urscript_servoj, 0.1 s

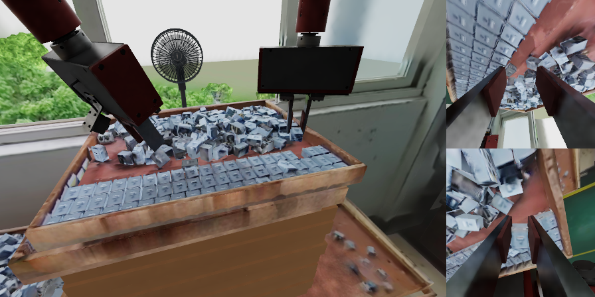R joints 54 82 -21 -71 -36 -100 -100, 441 -238 41, -1 0 -100, -40 -92 0, 19. L joints -58 82 16 -77 39 -75 -13, 415 45 65, 26 -33 -91, 80 60 1, 36. Torso joints 330. Base. Head -14 30. Camera 85 -11 215, 85 -18 -49, -22 -98 -2
servoj([0.9421, 1.4226, -0.3678, -1.2356, -0.6364, -1.7461, -1.7394]) # right
rq_move(203) # right
servoj([-1.0059, 1.4278, 0.2776, -1.3500, 0.6875, -1.3070, -0.2188]) # left
rq_move(156) # left
set_torso([0.330])
set_base([0.000, 0.000, 0.0000])
set_head([-0.2438, 0.5208])

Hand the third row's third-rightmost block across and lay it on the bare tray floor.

servoj([0.9422, 1.4302, -0.3688, -1.2214, -0.6346, -1.7483, -1.7393]) # right
rq_move(255) # right
set_base([0.000, 0.000, -0.0001])
